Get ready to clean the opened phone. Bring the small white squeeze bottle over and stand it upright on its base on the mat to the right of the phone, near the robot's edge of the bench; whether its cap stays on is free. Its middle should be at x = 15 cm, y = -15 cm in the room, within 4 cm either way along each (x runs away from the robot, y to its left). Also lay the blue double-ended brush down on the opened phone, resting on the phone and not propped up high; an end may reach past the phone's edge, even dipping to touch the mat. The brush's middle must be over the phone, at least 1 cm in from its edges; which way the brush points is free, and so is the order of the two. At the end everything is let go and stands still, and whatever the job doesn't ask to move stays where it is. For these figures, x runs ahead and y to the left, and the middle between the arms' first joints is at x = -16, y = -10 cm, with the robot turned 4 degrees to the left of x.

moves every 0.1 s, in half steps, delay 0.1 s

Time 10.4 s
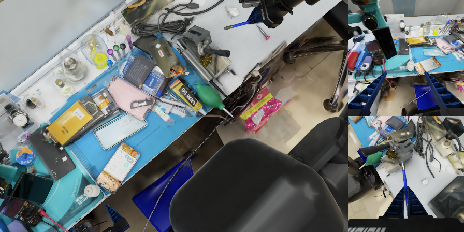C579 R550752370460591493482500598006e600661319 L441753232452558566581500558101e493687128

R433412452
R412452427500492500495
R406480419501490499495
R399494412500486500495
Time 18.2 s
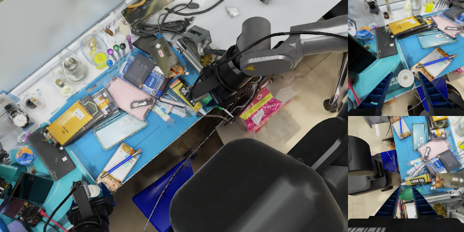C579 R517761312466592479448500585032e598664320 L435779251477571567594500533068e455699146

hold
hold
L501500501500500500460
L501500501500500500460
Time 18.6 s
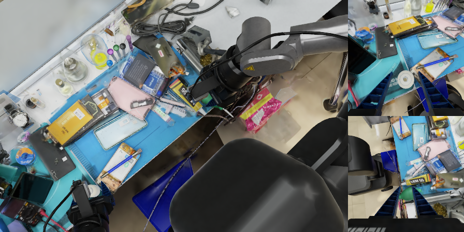C579 R517761312466592479448500585032e598664320 L435779251477571567594500533055e455699147

L500500500500500500460
L500500500500500500464
L500500500500500500466
L500500500500500500466
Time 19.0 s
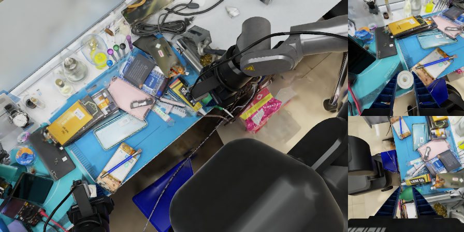C579 R517761312466592479448500585032e598664320 L435780251477571567594500533035e455699147

L500500500500500500466
L501478501
L501456501
L525440523501510501490
L548440539500518500490
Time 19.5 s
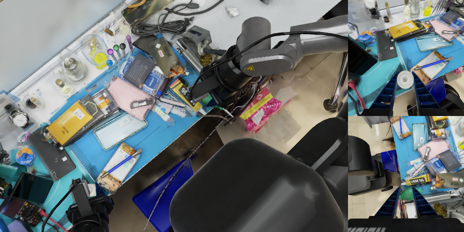C579 R517761312466592479448500585032e598664320 L436774252477571567595500532035e454698147

L575458566501524499490
L587482577501526501490
L600496584501526499490
L597496584501526499490
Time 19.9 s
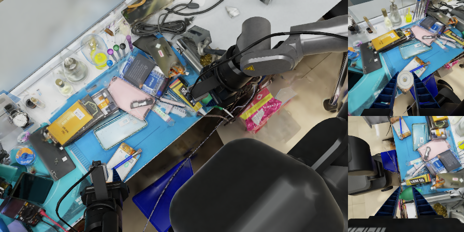C579 R517761312466592479448500585032e598664320 L452768265489571569599500516035e450701154

L593496583501524501490
L594498581501524501490
L589498577501522499490
L581498572501522499490
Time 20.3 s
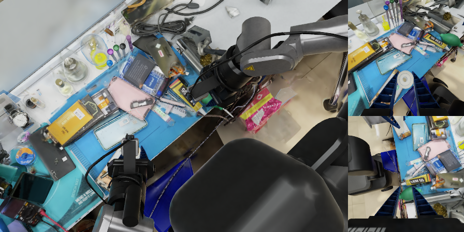C579 R517761312466592479448500585032e598664320 L471768281501571571600500499035e452709170

L569508561500514500490
L560518553500506500490
L543532536
L526542524
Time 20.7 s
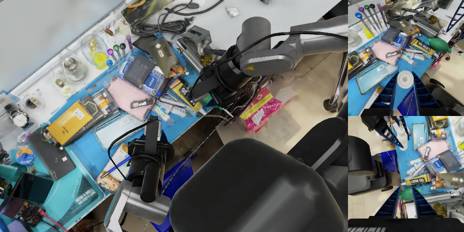C579 R517761312466592479448500585032e598664320 L485771293507570571600499490034e457714183

L510542509
L506536503
L501526499
L500516497
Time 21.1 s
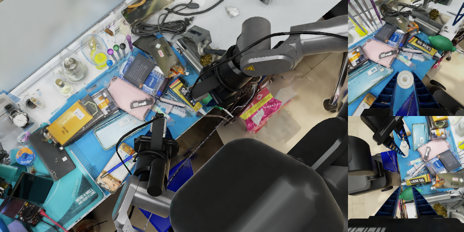C579 R517761312466592479448500585032e598664320 L486778295507571570600500490034e460715186

L501506499
hold
hold
hold
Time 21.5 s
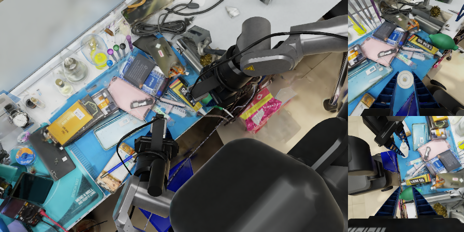C579 R517761312466592479448500585032e598664320 L486779295507571570600500490034e460715185

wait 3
L500500500500500500534
L499498499500500500534
L500488489500500500529
L498480479500500500509
L493468463
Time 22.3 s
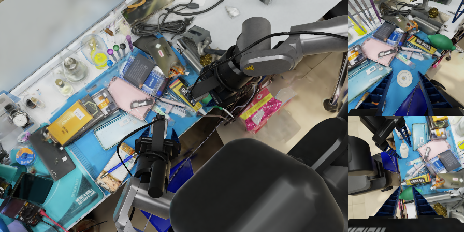C579 R517761312466592479448500585032e598664320 L487777293507570571600499490066e460715184

L490456452
L491452451
L492456452
L493464461
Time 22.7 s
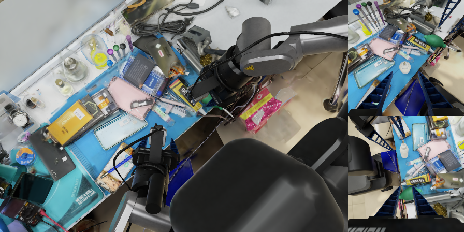C579 R517761312466592479448500585032e598664320 L486769285507570571599500490066e457713176

L493472469
L495484482
L497496492
L497500497
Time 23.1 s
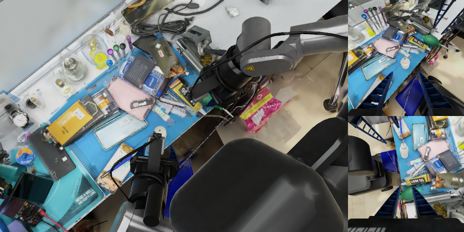C579 R517761312466592479448500585032e598664320 L485764280507570571599500490066e456711171

hold
hold
hold
hold
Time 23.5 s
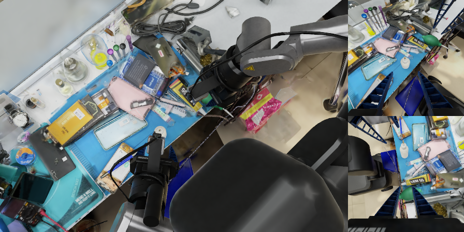C579 R517761312466592479448500585032e598664320 L485764280507570571600500490066e456711171

hold
hold
hold
hold
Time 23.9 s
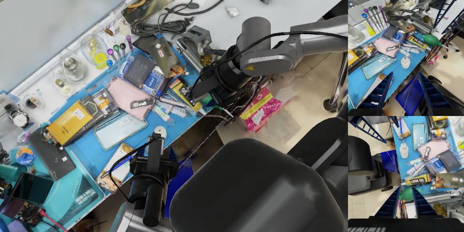C579 R517761312466592479448500585032e598664320 L485764280507571570600500490066e456711171

hold
hold
hold
hold
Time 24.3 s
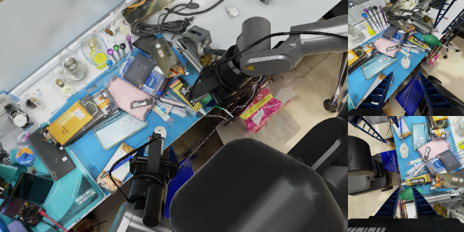C579 R517761312466592479448500585032e598664320 L485764280507571570600500490066e456711171

done
